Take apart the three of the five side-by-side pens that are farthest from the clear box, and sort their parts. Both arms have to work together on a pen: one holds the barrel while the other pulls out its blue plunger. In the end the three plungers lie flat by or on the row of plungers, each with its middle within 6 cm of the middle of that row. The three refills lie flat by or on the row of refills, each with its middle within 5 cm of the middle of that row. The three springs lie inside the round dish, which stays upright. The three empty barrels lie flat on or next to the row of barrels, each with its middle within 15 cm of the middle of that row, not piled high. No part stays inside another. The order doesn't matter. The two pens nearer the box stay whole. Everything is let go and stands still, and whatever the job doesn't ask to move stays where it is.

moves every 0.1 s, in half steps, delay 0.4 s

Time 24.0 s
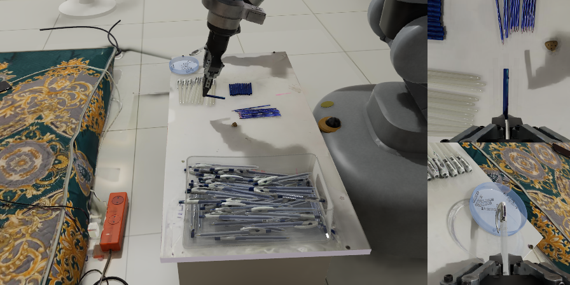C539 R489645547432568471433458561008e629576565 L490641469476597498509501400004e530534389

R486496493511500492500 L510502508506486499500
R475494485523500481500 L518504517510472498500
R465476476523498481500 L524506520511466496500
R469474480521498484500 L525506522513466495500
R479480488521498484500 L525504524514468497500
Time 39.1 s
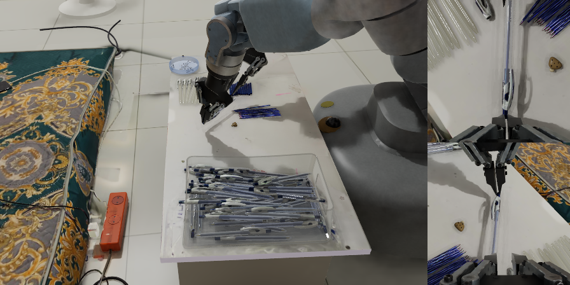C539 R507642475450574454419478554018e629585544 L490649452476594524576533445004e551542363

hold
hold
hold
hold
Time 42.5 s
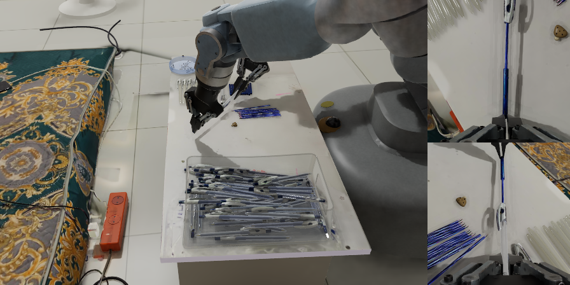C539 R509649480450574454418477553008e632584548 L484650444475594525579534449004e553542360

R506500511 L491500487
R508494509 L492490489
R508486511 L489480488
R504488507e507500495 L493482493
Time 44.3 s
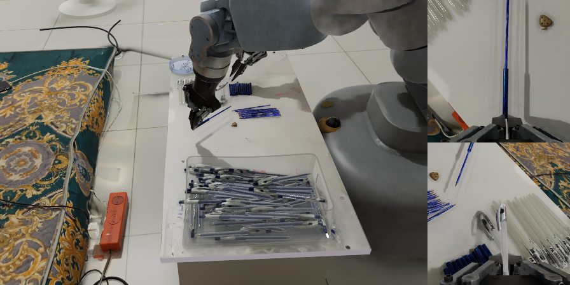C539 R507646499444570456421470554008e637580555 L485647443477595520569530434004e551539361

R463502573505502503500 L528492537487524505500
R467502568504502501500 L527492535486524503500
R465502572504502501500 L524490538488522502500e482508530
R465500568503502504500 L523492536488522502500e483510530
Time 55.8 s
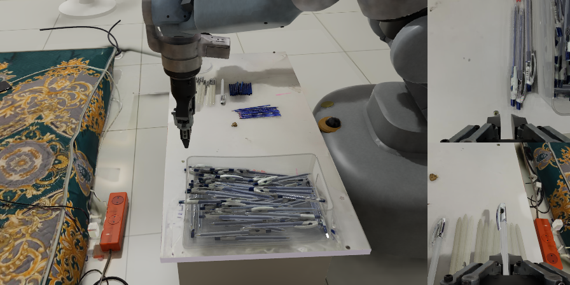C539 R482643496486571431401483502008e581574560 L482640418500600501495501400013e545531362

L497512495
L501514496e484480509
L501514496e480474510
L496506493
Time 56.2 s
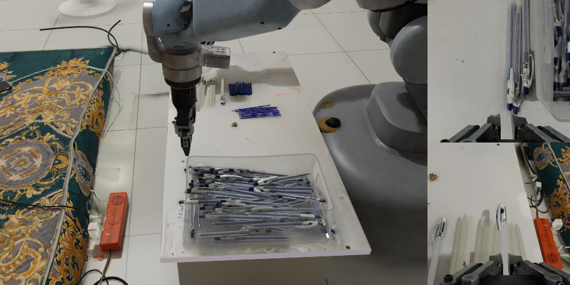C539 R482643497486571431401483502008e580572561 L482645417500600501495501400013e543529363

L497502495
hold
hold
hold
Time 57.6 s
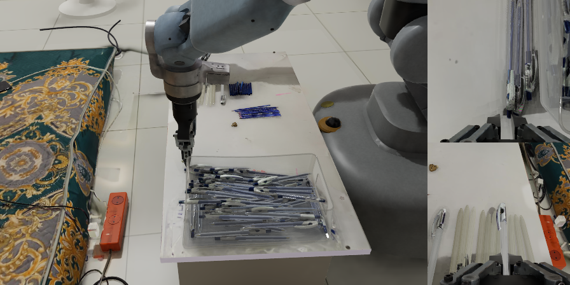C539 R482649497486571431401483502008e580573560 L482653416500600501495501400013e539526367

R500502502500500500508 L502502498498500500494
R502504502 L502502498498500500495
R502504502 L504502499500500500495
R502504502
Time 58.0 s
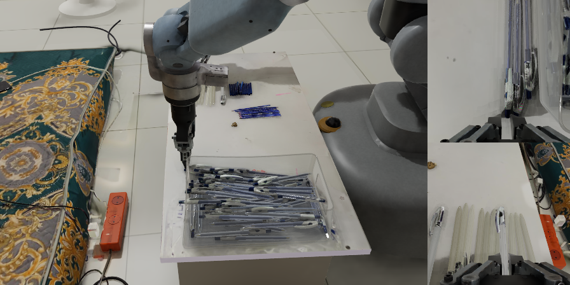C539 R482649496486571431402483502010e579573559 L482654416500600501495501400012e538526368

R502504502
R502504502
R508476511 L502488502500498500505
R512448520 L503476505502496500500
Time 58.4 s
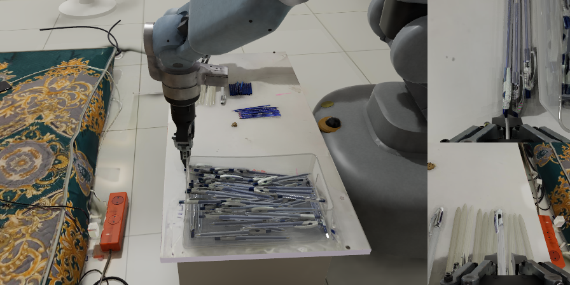C539 R481649496486571431402482503017e579573559 L482654416500600500495500400004e538526368

R506434519 L500470508502496502500
R517454484501516504500 L501476524505482503500e497476495
R540480455503532504500 L507484544509470504500e499484494
R540492457501518504500 L505492527505484503500
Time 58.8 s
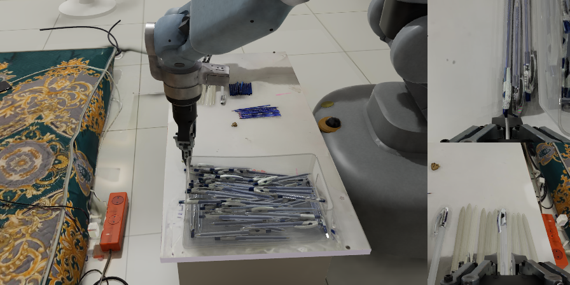C539 R483649497487571431401484502018e580573560 L482653416500600500495500400004e538526368

R535488458501516504500 L509496525507486503500
R531492459503528504500 L506498529509474504500
R543496451500520502500 L510500529507480503500
R541492449501520504500 L510500531507480503500
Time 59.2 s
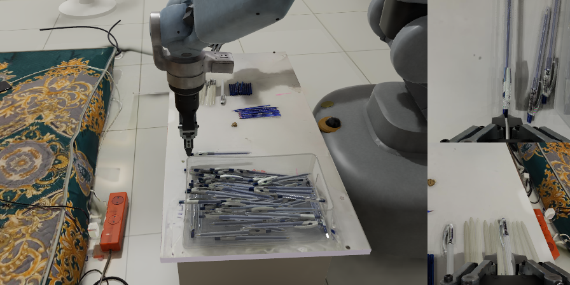C539 R488642495477573435403483515018e594575564 L483649421498600504509504400004e539522366

R539492451503528505500 L511498535509474504500
R543494449498520502500 L512500530509480502500
R541494449498522502500 L512500530508480500500
R539496451503530504500 L509498533509474502500
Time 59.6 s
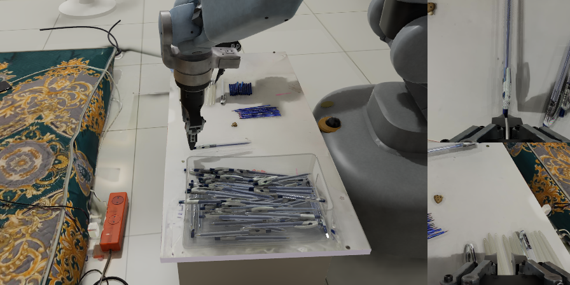C539 R495642488466574442407481531018e607579562 L484649426494599508523510403004e540524365

R544496446500520502500 L510498529507480503500
R521492471498508500500 L513500534509478502500
R499492496e512504479 L510500541511470504500
R496494501e509504482 L514500548513468504500
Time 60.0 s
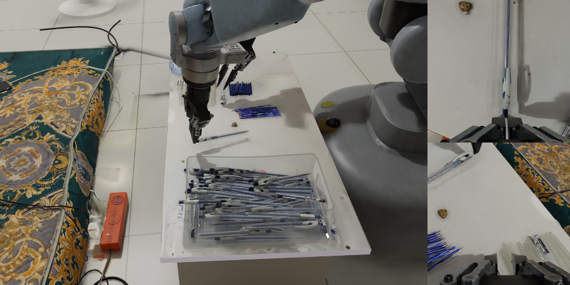C539 R502642480453574452415478548018e620583555 L485649432489599513539516409004e542526364

R498494498 L516500550513466504500
R496494501 L515502546515470501500e518536498
R496494499 L516502542514478499500e518534498
R496494499 L511502533512480498500
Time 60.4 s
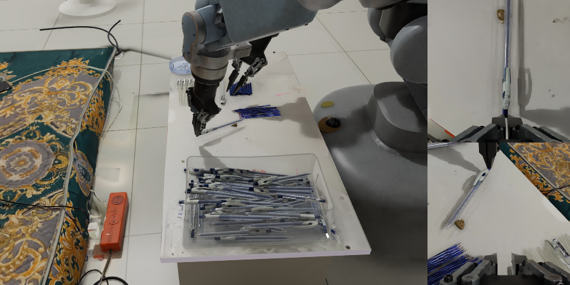C539 R507642475451574455418478553018e627585548 L487649439483597516556523420004e543529363

R496494501 L505500517506488499500
R496496501e506504487 L503500516504492501500
Re507504484 L504500520506490501500
L506500521506490499500
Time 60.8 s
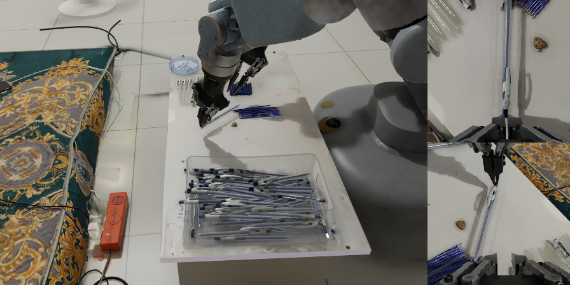C539 R507642475451574455418478554018e627585547 L489649447479595521570530435004e546535363

L506500519506492499500
L504498520506494499500
L505500515504492499500
L504500518504492501500
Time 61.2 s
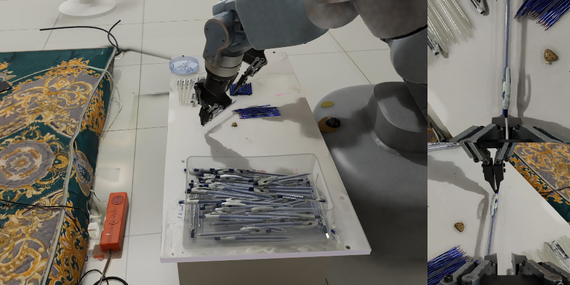C539 R507642475450574455418478554018e628585545 L490650450477595522575532442004e547537363

L505500515504496499500
L504500507
L499498504
L501498504
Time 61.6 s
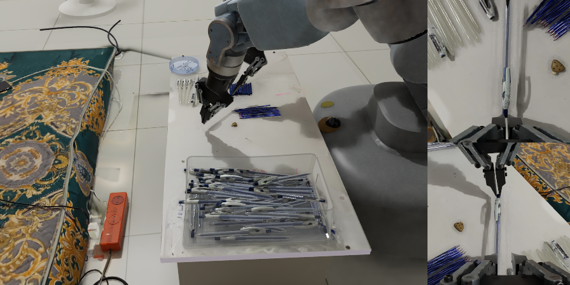C539 R507642475450574455419478554018e628585545 L490650452475594524578534447004e548539363

L501498504
L501498504
L501498504
L501498504
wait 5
R491516487
R485532474
R485534474
R486528482
R485524487
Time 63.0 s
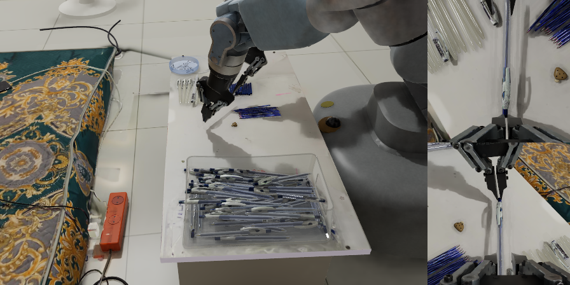C539 R506642475450574455419478554018e628585545 L491650454475594524579534449004e548540364

R485522487
R493512493
R496504499
R498500500500498502495
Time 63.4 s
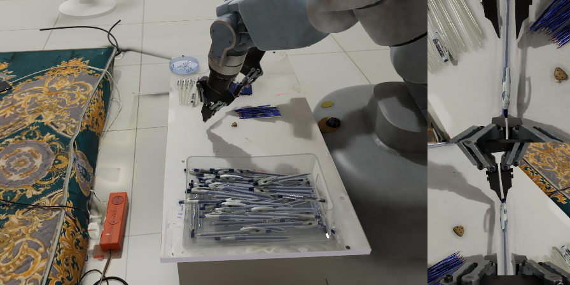C539 R503648471450574454419478554018e625587541 L491650454475594524579534449004e548540364

R498500500500498502495
R498502500502500500491
R500502500502500500493
R500500498500500500494
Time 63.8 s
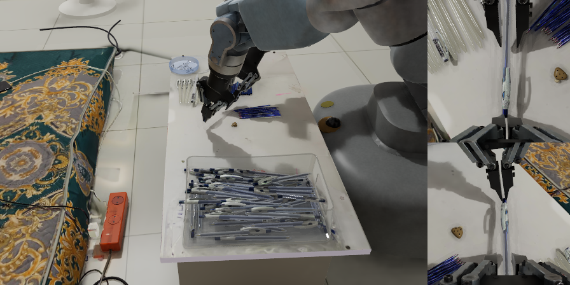C539 R502650469450574454418478554017e623587539 L491650454475594524579534449004e548540364

R502500498500500500495
R500500498500500500495
R502500498500500500495
R507500507500500500505 L492500489
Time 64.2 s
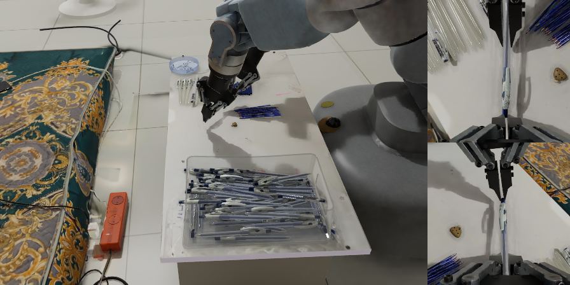C539 R502650470450574455419478553008e623587540 L491650454476594524579534449004e548540364

R514500518 L486502480
R517498525e514492530 L478502470
R518500527e514490532 L469502459
R525498536 L469500455
R531496541 L466502450
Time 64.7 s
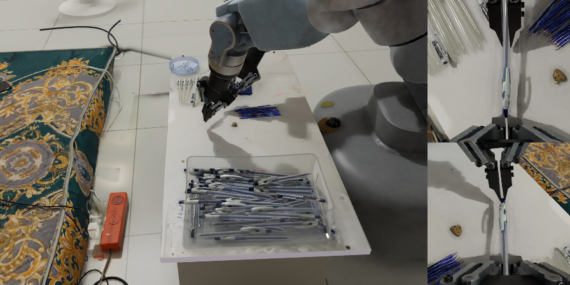C539 R503650471450574455419478554008e624587540 L491650454476594525578534448004e548539363

R521498535 L469502457e512500487
R515496524 L477500468e511504492
R517496523 L484504471
R517498523 L483504467
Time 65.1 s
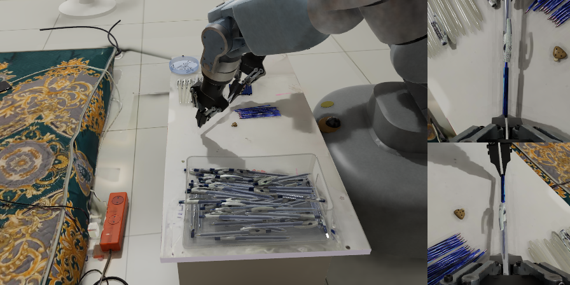C539 R507650477450574455418478553008e628585546 L487650447476594525578534448004e549538362

R512496518 L486504472
R511496514 L487502478
R506498511e513498495 L489500484
R506492509e513500493 L489490484
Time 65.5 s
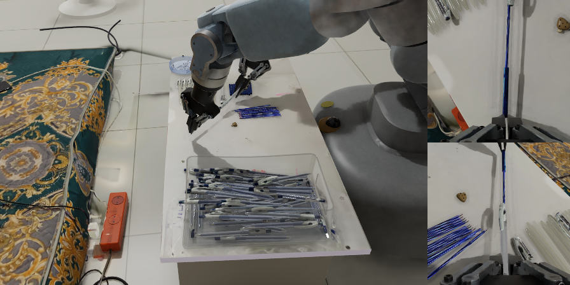C539 R510650482450574455418478554008e632583549 L483650442476594525579534449004e551538360

R504484509 L489480484
R502486508 L491484487
R501494504 L497492495
hold
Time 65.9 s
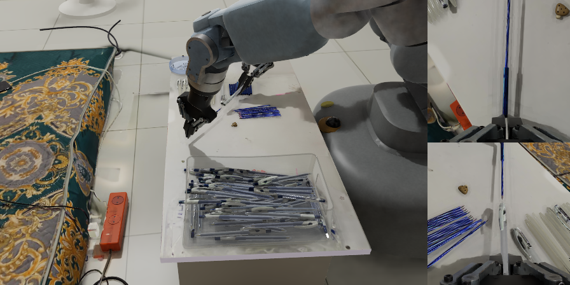C539 R513649485450574455418478553008e635582551 L481651439476594525579534449004e551538360

L501500496
L499500496
L499500496
hold
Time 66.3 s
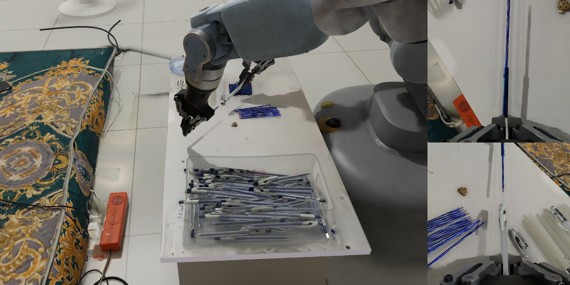C539 R513647486450574455418478553008e636581551 L479648438475594525579534449004e551536359

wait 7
R487498527501500506500 L511496512496508501500
R472496554502502510500 L523494524490518502500
R465500572504504509500 L528492537488524502500
R467500570502504510500 L528492539488524502500
R465498570502504510500 L527490535489524504500
R465500572504504509500 L529492535489522504500
R465500570505504507500 L530492537488522502500
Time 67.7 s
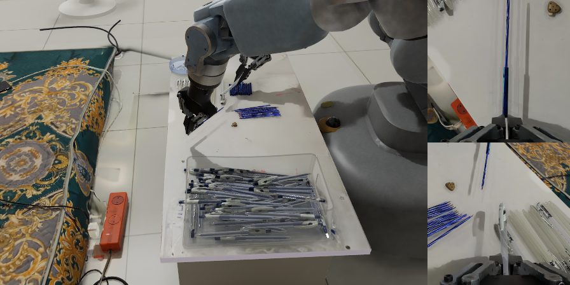C539 R510646492447572455420474554008e636581553 L482647439477595522574532441004e550535359

R465500572505504505500 L528492539488524502500
R463500571 L526490538488524502500
R465502572504502501500 L530492537488524502500
R463500573505502503500 L530490537488524502500e483506526
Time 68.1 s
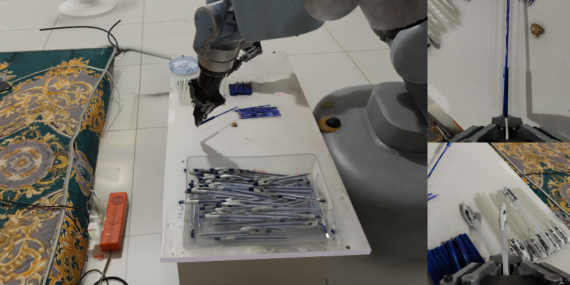C539 R504646504441569457423468555008e636579557 L486646444477596518565528429004e547534362

R463500571505502503500 L530492537488524502500e485506525
R465502572505502503500 L528492539490524502500
R463500573505502503500 L530492537488524502500
R465502572505504503500 L527490533488524502500
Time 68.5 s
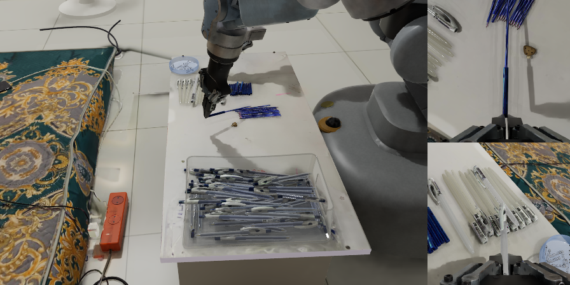C539 R497646519439568460424464555008e632578561 L492644451478597511551521416004e542533368

R463500571e473500507 L530492537488524502500
R465502570504502501500 L527492535489524504500
R464500574505502503500 L530492537488524502500
R478502545 L532494537486526503500
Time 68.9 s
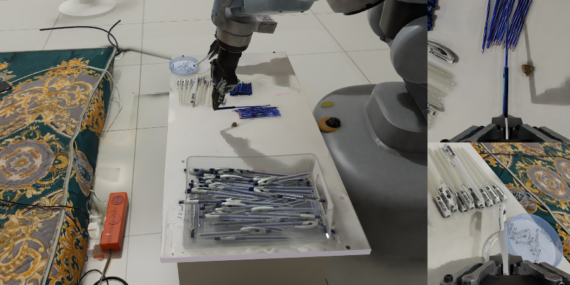C539 R490646533437568463426461554008e627577565 L498643457479597506536514408004e538534374

R492502520 L533494542484532503500
L524510530490520502500
L509526515498506502500
L489526498
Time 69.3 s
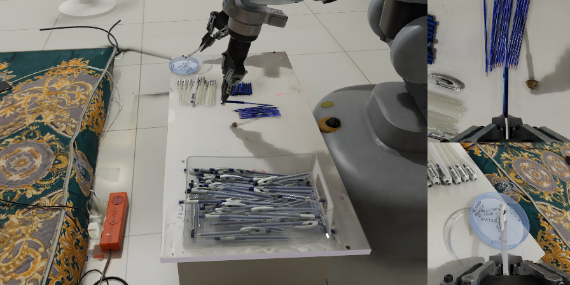C539 R484645544435568465427458554008e622576567 L503641463478597502523507403004e534533380

L482518500
L472510502
L470508502
L468506502
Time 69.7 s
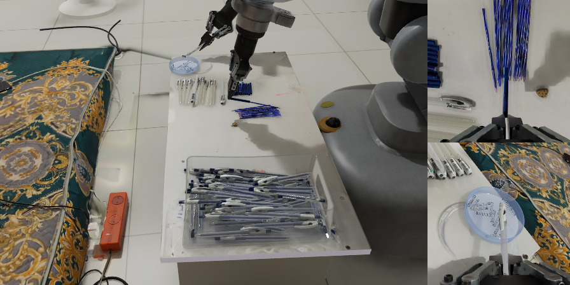C539 R484646547435568465427458554008e621576568 L506643468476597498510500400004e530533387

L466504503
L464498503
L465496501
L476496503
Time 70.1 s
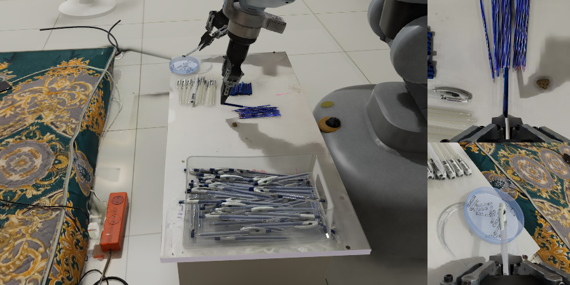C539 R483646547435568465427458554008e621576568 L502646467476597498510500400004e530534388

L485490505
L489484506
L487482507
L491486504
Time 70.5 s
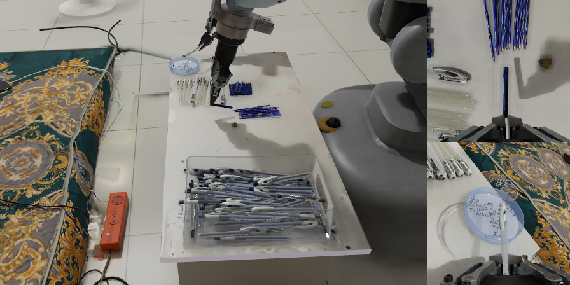C539 R483646547435568465427458554008e621576568 L494646466476597498510500400004e530533389

L492488502
L492488502
L492488502
L492490502
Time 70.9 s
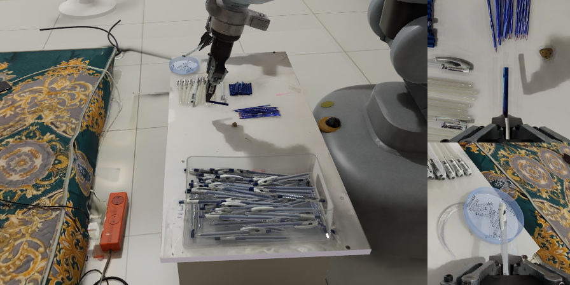C539 R483646547435568465427458554008e621576568 L492643467476597498510500400004e529532389

L494492501
L498496500
hold
hold
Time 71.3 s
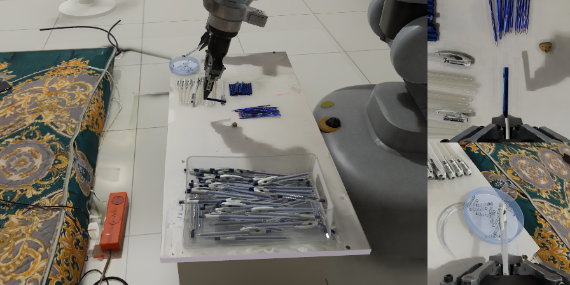C539 R483646547435568465427458554008e621576568 L490641467476597498510500400004e529531389

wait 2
R495496497513500491500 L513500512506486499500
R491494496523500483500 L522502520512472498500
R483480487525498483500 L531506524513468495500
R486482489525498483500 L531508522513466495500
R489484488524498485500 L531506524513466495500
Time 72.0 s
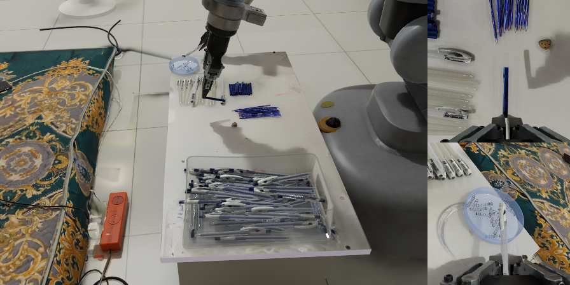C539 R483646547435568465427458554008e621576568 L490641467476597498510500400004e529530389

R492486489522498486500 L533506524513468495500
R496488491522498486500 L531506524513468495500
R494486491522498486500 L531506522513466495500
R494486491520498486500e450502485 L531506524514466497500
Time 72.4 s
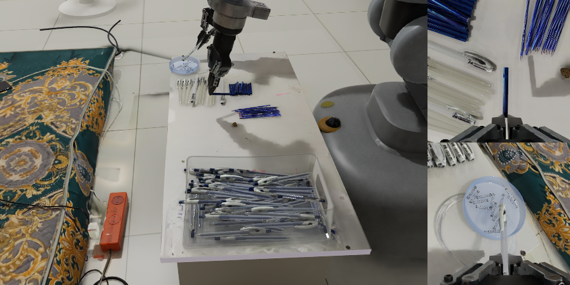C539 R482645546447582481421460547008e612575570 L495641471478597502535510407004e531535388

R493486493520498486500e451506477 L531506524514466497500e531550494
R494492491511500492500 L534506526513466495500e536556495
R495498497 L533506524515466495500
R502504502e506516476 L531504524516468497500
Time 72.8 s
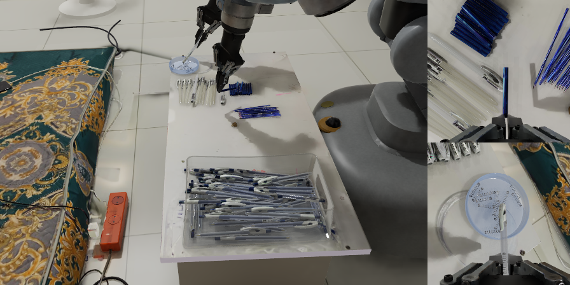C539 R481643546457590494416463541008e603573571 L500642476479598505557517420004e534541388

Re508520470 L533506524514466497500
R504504497 L536508526513466495500e639646532
R503502504 L549512533518464490500
R508496511 L540508529517464493500
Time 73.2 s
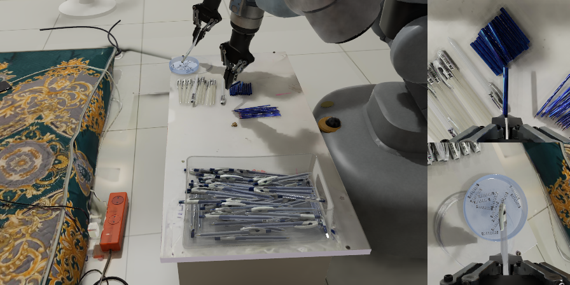C539 R480641545461592500415464538008e597574568 L506642480479597510575523438004e542552387

R514490518e520512486 L538506529517464493500
R514484520e521514484 L536510528517464493500
R515486513 L533514522515464493500e630552580
R508490511 L526522519509478494500
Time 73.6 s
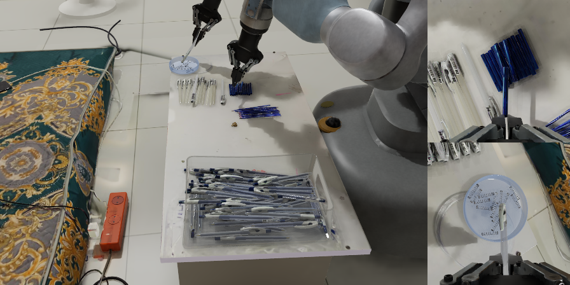C539 R481641545462592500415464538008e598577565 L511643484477596513588527460004e565575393

R503496504 L522526516505492497500
Re505510483 L507522507
Re504512479 L510520508e527506523
L505516507e525506526
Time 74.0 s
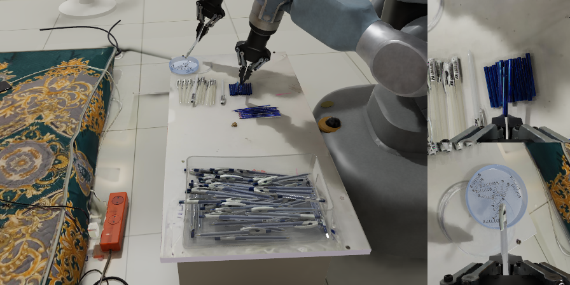C539 R483639548462592500415465538008e601578563 L515644488476596517595527483004e587587406

L505516505
L500514502
L503512505
Re503510483 L503512505
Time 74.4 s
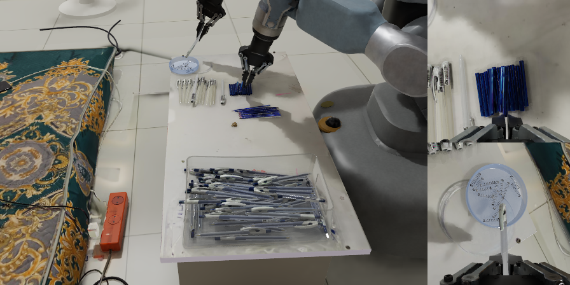C539 R483639548462592500414465538008e602579561 L517648491476595518595527486004e594589410

Re504510479 L505512505
L503508504e511502514
L503504504e511502512
L502500502500500498514
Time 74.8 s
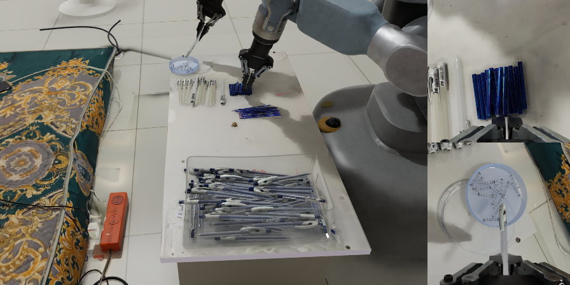C539 R483639548462592500415464538008e602579561 L518651491476595518596526487004e596589412

L504502501500500498509
L498500502500500500505
hold
hold
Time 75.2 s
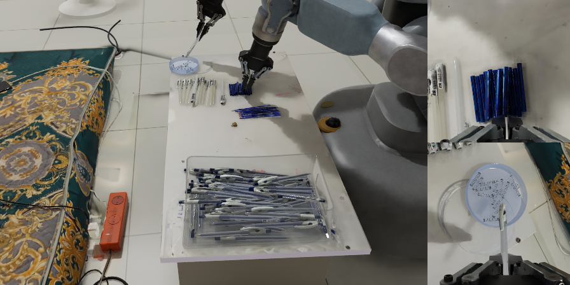C539 R483639548462592500415464538008e602580559 L518652492476595518596526487004e597589414

hold
hold
hold
hold
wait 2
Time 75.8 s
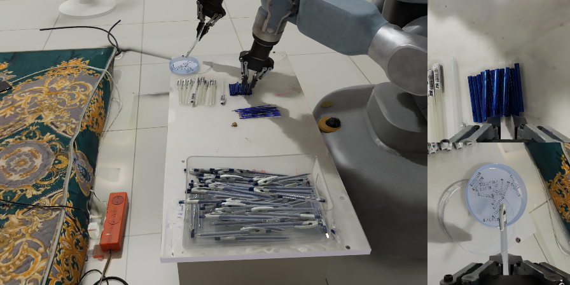C539 R483639548462592500415464538008e602580559 L518652492477596518596525487013e597589414

R499500486492494500500 L500472490498506502500
R497502474484486499500 L498444478495512503500
R495504473481484498500 L493428475495514505500
R496502489489492498500 L494452489499510504500
R495500487490492500500 L491466473496514503500
R495500473484486499500 L490466451492520502500
R493500475483486497500e483484526 L480460443491520506500
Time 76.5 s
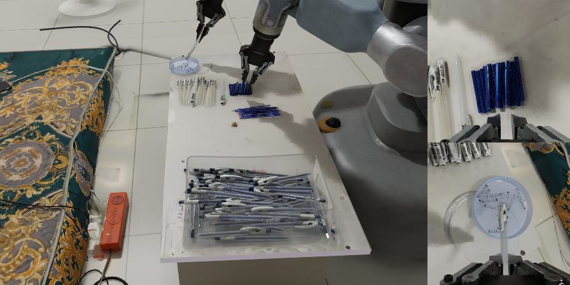C539 R483639544462592490412468534008e602580559 L518645489477596517595526481013e594589410

R493500475483486497500e480482531 L471462434488524511500
R495504476483484497500 L483466444491526506500
R495506473481484498500 L481468436491524504500
R495504474481486498500 L481468434491524504500
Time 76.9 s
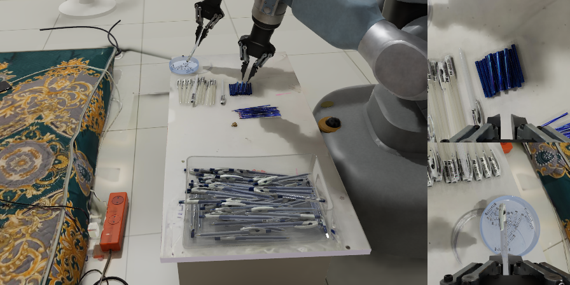C539 R483639538464591477409472529008e600580559 L516637482478596517592526470013e585585399

R493502473481486498500e473484516 L481468436489524506500
R493504473481486498500e469480520 L481470436489522506500
R493508463487486496500 L482470438491524504500
R491510445487488496500 L481470436491524504500e477438433
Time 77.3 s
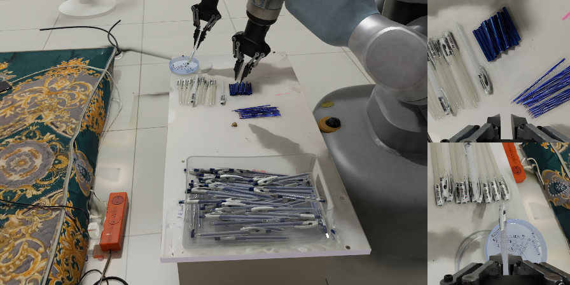C539 R482639533469588463406476522008e596578562 L512631471476596514585528455013e574577385

R488508431485488499500 L479466433491522506500e473428428
R489510435487490498500e467494490 L479468433489522506500
R490510431487490498500e466490492 L481470436491522504500
R490512431489488498500 L482470438491522504500e493432444
